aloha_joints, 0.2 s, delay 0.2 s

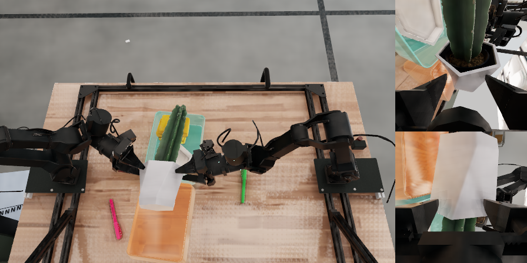R joints 1 116 48 56 -10 89, -32 58 136, -17 97 -20, -2 20 98, 70. L joints 35 59 10 20 58 -70, -20 190 145, -52 -81 -29, -6 -30 95, 72. Camera -317 -10 1010, 45 2 -90, 1 -100 -2
[0.616, 1.038, 0.167, 0.346, 1.009, -1.221, 0.90, 0.011, 2.017, 0.846, 0.981, -0.167, 1.556, 0.88]

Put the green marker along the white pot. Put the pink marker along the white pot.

[0.691, 1.021, 0.145, 0.317, 1.080, -1.158, 0.89, 0.004, 2.013, 0.788, 1.048, -0.175, 1.559, 0.88]
